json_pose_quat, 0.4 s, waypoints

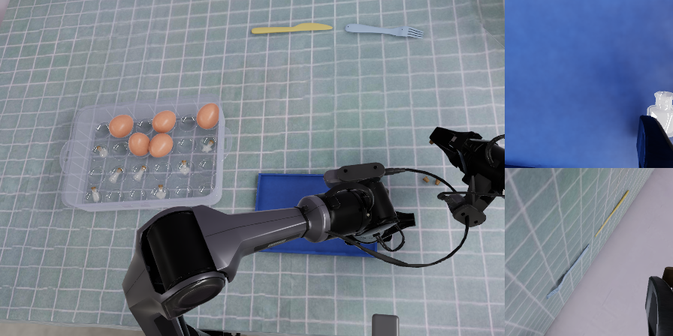R 320 -115 135, 69 62 -38, 0 52 85, 7. L 204 2 22, 13 2 -99, 10 -100 0, 23. Camera -30 7 863, 38 21 -90, 6 -98 -21
{"right": {"position": [0.320, -0.115, 0.135], "rotation": [0.325, 0.180, 0.810, 0.453], "gripper": 0.007}, "left": {"position": [0.204, 0.002, 0.022], "rotation": [0.005, -0.997, -0.049, -0.065], "gripper": 0.023}}

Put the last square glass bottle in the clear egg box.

{"right": {"rotation": [0.325, 0.179, 0.811, 0.453], "gripper": 0.002}, "left": {"position": [0.204, 0.007, 0.016], "rotation": [0.012, -0.997, -0.052, -0.062], "gripper": 0.018}}
